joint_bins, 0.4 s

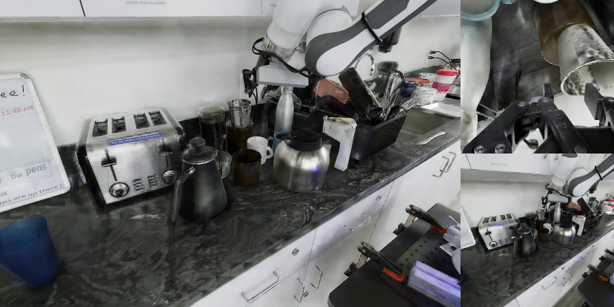R joints -12 4 29 -123 -45 154 75, 646 172 384, 58 -10 -81, 36 92 14, 39. Camera 54 634 583, 75 -44 -50, -52 -85 -3

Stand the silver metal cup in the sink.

128 128 128 128 128 128 128 115
